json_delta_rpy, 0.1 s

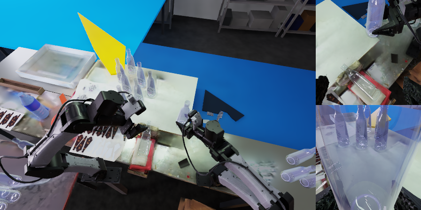R 229 -115 244, 69 68 -23, 70 -71 0, 62. L 141 75 387, 37 -63 -68, -86 -51 0, 93. Camera -180 -20 960, 57 4 -82, 5 -100 -1

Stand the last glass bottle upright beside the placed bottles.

{"right": {"position": {"x": 4.9, "y": -13.9, "z": -0.5}, "rotation": {"roll": -0.1, "pitch": 0.0, "yaw": -3.1}, "grip": 0.22}, "left": {"rotation": {"roll": 0.1, "pitch": -0.3, "yaw": 0.0}, "grip": 1.00}}
